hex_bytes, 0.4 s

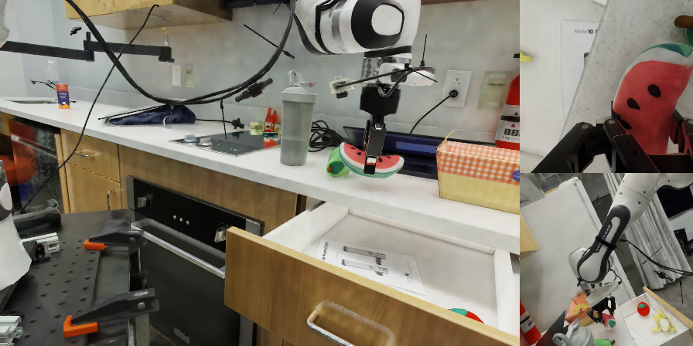R 243 154 642, 0 100 2, 26 -2 97, 44. Camera 205, 2 27 96, 100 -6 0

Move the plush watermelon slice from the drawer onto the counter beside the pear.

8017F4886800800800F23
